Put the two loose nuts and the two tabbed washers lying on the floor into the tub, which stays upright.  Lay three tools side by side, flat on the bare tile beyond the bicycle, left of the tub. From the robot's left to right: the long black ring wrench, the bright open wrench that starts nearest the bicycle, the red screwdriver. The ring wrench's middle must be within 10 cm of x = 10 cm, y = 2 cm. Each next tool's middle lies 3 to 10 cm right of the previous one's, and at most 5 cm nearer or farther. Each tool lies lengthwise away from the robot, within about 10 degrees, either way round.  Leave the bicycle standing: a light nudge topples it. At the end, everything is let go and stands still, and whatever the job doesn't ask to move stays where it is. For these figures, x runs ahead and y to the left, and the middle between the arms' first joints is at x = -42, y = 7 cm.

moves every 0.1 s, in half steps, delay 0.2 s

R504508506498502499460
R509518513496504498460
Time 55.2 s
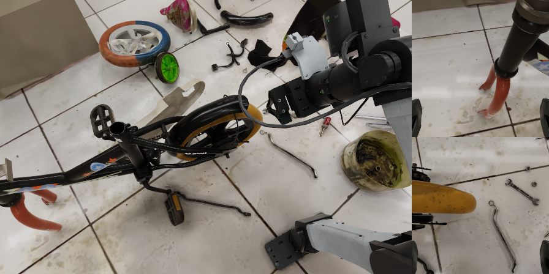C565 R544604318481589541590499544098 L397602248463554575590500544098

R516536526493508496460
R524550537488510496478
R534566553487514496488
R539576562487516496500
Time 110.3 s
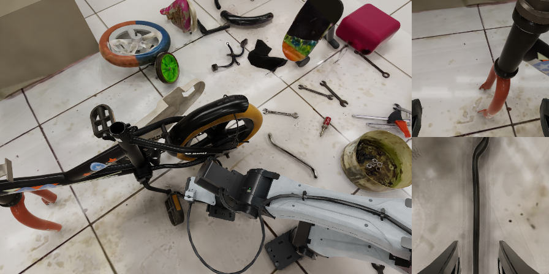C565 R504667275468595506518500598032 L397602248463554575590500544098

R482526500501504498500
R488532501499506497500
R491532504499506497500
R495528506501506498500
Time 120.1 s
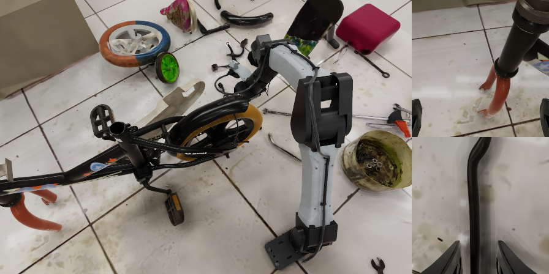C565 R528673362458591493570537561029 L397602248463554575590500544098

R503488481487494512500
R503494481491496509500
R502502487496498507500
R502506492496498507500
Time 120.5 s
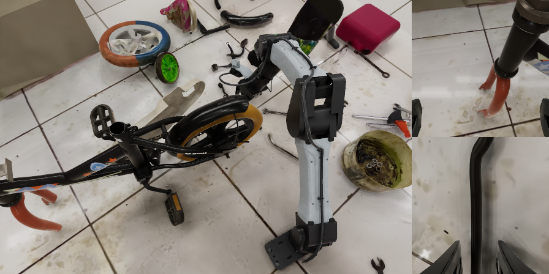C565 R529673361454587482566547559029 L397602248463554575590500544098

R504510493497498505500
R507510495
R509510496
R509510496
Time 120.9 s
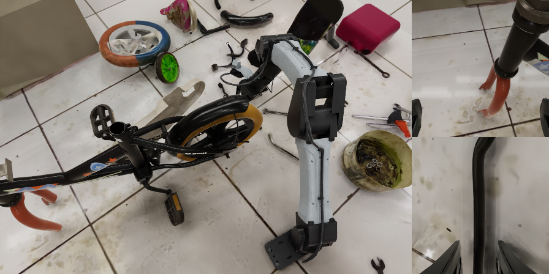C565 R529673360451586482565549559029 L397602248463554575590500544098

R509510496
R507510495
R507510495
R507510495
R509510496
R509510496497498501470
R509510496497498501470
R508506497499498502489
R505506498500498500491
R504506497500498500491
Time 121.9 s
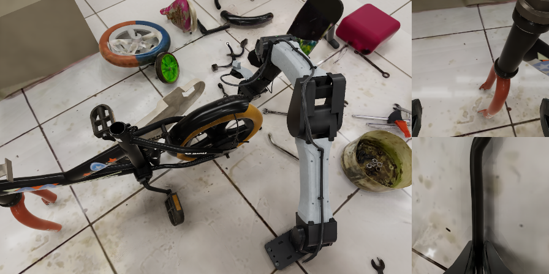C565 R529674360451585481565550558009 L397602248463554575590500544098

R503506499500498500491
R503506499
R504504500
R498478504
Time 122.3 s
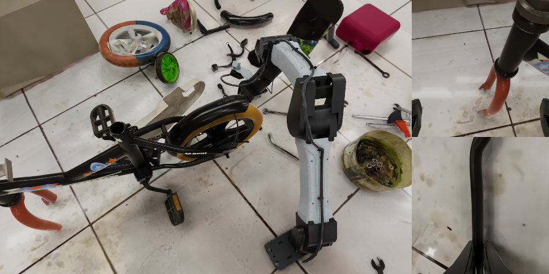C565 R529674359451585481564550558009 L397602248463554575590500544098

R495450506502500501492
R495450506
R496452504
R494456504
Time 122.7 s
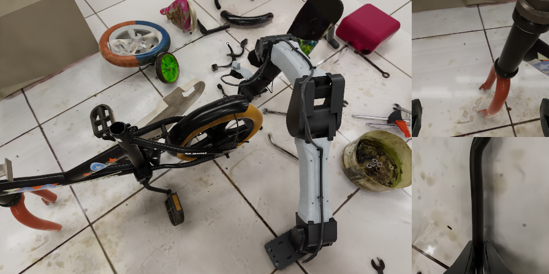C565 R529673360452585480563550559009 L397602248463554575590500544098

R493456505505502503492
R487442512507504504492
R485430517509506504492
R458426535518514509492
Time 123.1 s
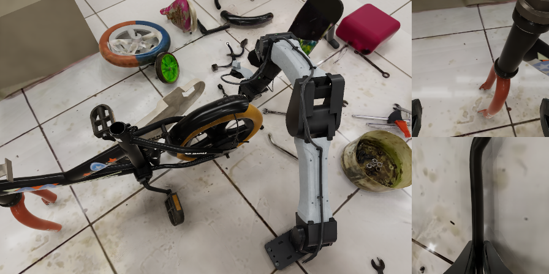C565 R529672359452585478563550559009 L397602248463554575590500544098

R431426548524522514492
R387438542515536523492
R351438535507546535492
R350448506495544533492
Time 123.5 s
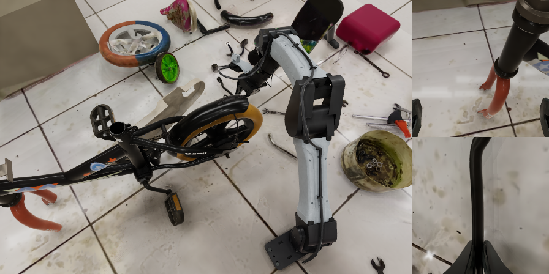C565 R524669363450586486567548556009 L397602248463554575590500544098

R362456485488540530492
R394466479490528520492
R419470480496518512492
R439466497504510511492
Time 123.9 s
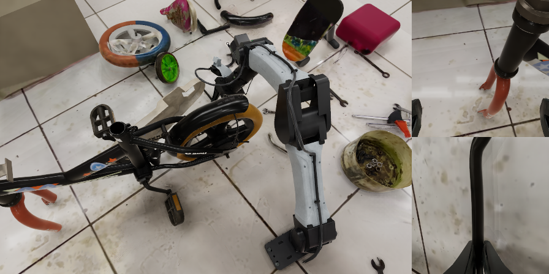C565 R505671359443581486571557541009 L397602248463554575590500544098

R451466505508508511492
R456472507509506509492
R456478507509506509492
R456480503507504508492
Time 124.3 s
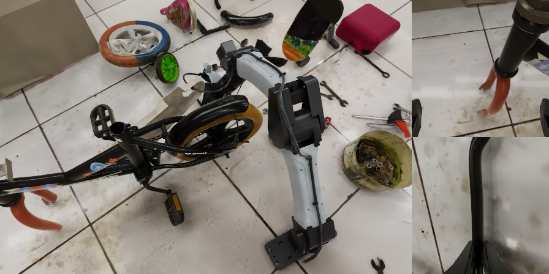C565 R497673356442580486572559536009 L397602248463554575590500544098

R458486504505504507492
R464488505505504507492
R470494505506504505492
R477496506506504505492
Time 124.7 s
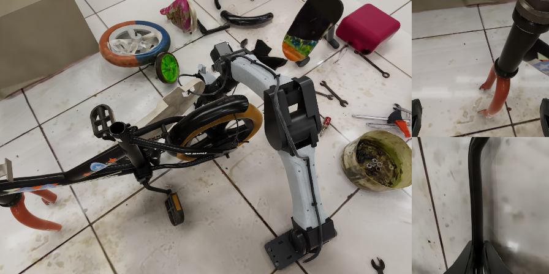C565 R492673355441580487572559536009 L397602248463554575590500544098

R479498507504504504492
R484496505503504504492
R485496504
R487496504
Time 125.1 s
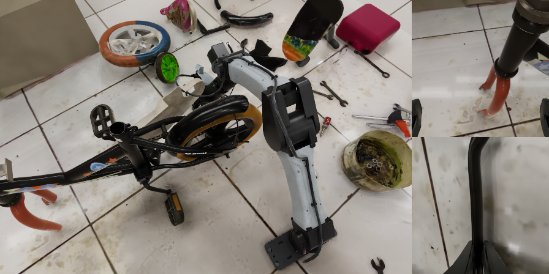C565 R491673355440579488571560536009 L397602248463554575590500544098

R489496504
R489496504
R489496504
R489496504
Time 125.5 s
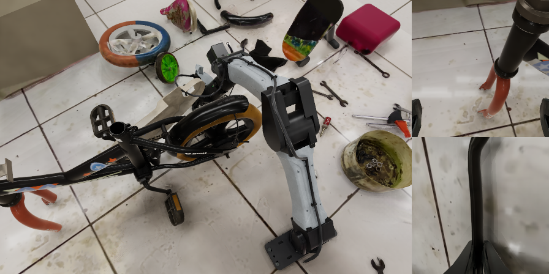C565 R490673355440579488572560536009 L397602248463554575590500544098

R492496503
R495496502
hold
hold
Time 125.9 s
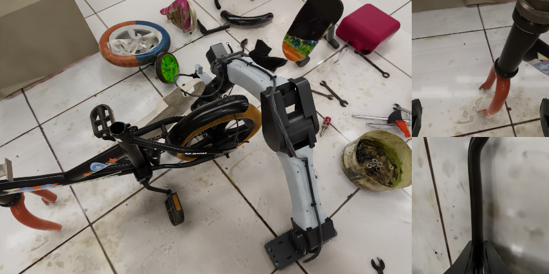C565 R489673356439578489571561535009 L397602248463554575590500544098

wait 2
R502490501
R502484501
R502478501503498499518
R502474501503498499518
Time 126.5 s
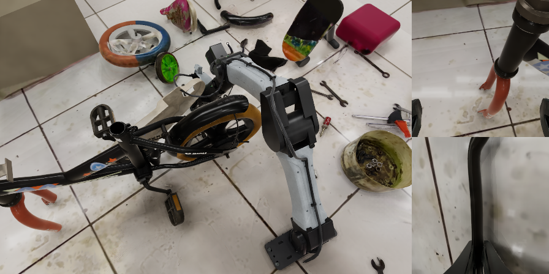C565 R489673356439578489571561535009 L397602248463554575590500544098

R502474501502498501515
R508478506
R518472509
R526464511
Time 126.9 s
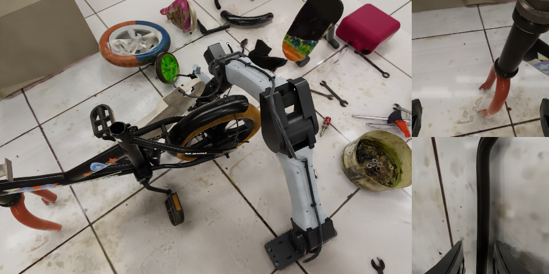C565 R488673355439578489571560537025 L397602248463554575590500544098

R551454519504502502508
R572442525508500502508
R565444526507502504500
R546450520507502504500
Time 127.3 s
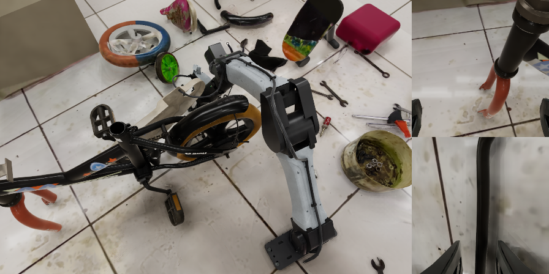C565 R491672355440579488571560538033 L397602248463554575590500544098

R518458509504500504500
R505464503
R514462507506498505500
R527458513509496504500
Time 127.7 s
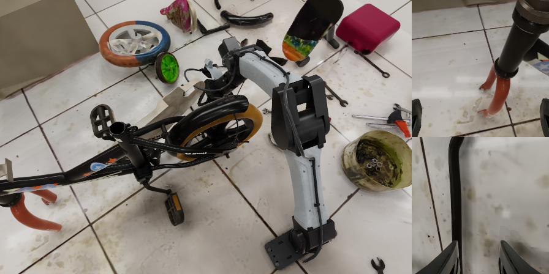C565 R498670358440579491572559537033 L397602248463554575590500544098

R564452520520490501500
R596448523528484498500
R633454515538472487500
R653466498543460477500
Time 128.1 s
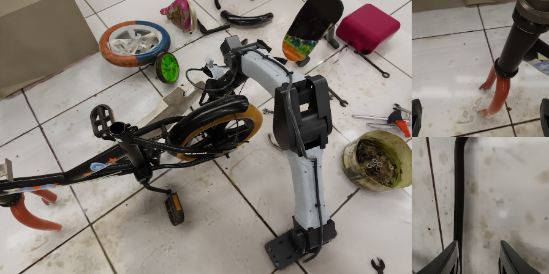C565 R503666359440580493569556545033 L397602248463554575590500544098

R657484480541446467500
R654496469538438463500
R655502468536432460500
R658504465532432458500
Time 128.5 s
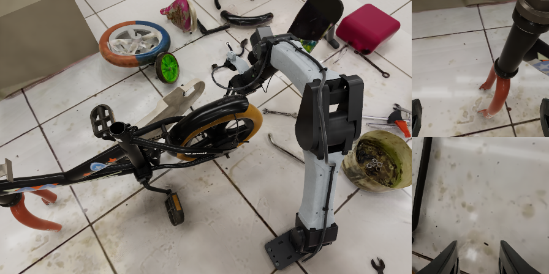C565 R526662360452587501564535568033 L397602248463554575590500544098

R650500468529432461500
R640500469525434463500
R622504471519440467500
R608510471512444470500
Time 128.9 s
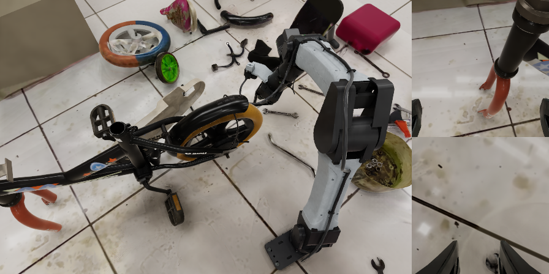C565 R546663356467594503547514587033 L397602248463554575590500544098

R585520478507454477500
R567530482504462482500
R545532487502476487500
R529530492501486494500
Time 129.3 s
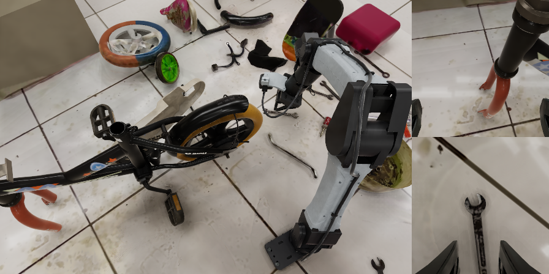C565 R562666353481598502522502598033 L397602248463554575590500544098

R517516497502494496500
R514508498
R513504497
R512502495
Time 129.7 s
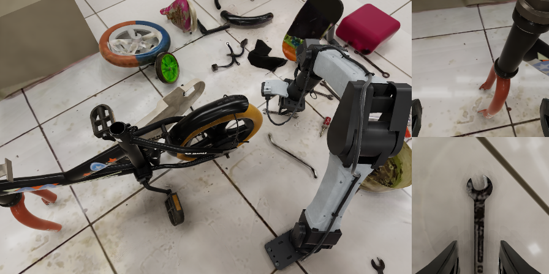C565 R564669352484599503515499599033 L397602248463554575590500544098

R510502494
R509502491495504502500
R508500493
R504500491
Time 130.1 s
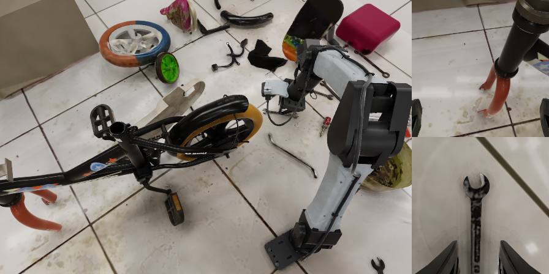C565 R565670353485599504515499599033 L397602248463554575590500544098

R501500494
R497500496
hold
hold
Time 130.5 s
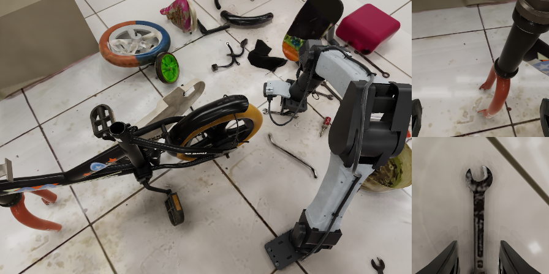C565 R566670352485599502516500599033 L397602248463554575590500544098

R498500504
R497500505
R498502504
R498502504
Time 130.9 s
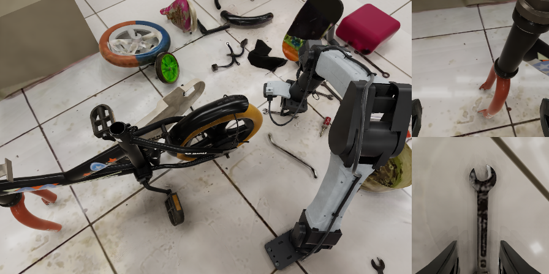C565 R566669351485599502516501599033 L397602248463554575590500544098

R497504501
R497504501
R499504502
R500504500
R500504500
R500504500
R500504500
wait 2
